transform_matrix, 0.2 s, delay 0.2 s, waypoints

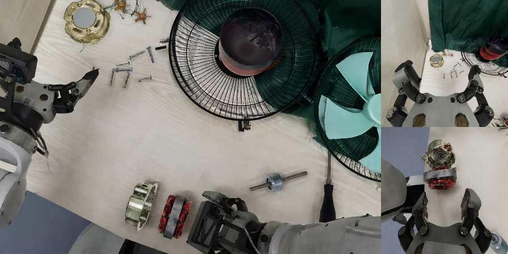R 208 -22 62, -2 79 -61, 99 -6 -11, 85. L 388 280 205, 95 -1 -31, -1 -100 0, 120. Camera 236 4 926, 15 5 -99, 32 -95 0
right matrix: 0.118 0.993 -0.021 0.208 0.609 -0.056 0.792 -0.022 0.785 -0.107 -0.611 0.062; gripper: 0.085
left matrix: 0.312 -0.013 0.950 0.388 -0.002 -1.000 -0.013 0.280 0.950 0.002 -0.312 0.205; gripper: 0.120

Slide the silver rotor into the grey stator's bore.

right matrix: 0.422 0.907 -0.009 0.241 0.710 -0.324 0.625 -0.054 0.564 -0.270 -0.781 0.068; gripper: 0.024
left matrix: 0.309 -0.017 0.951 0.388 -0.007 -1.000 -0.015 0.280 0.951 -0.002 -0.309 0.205
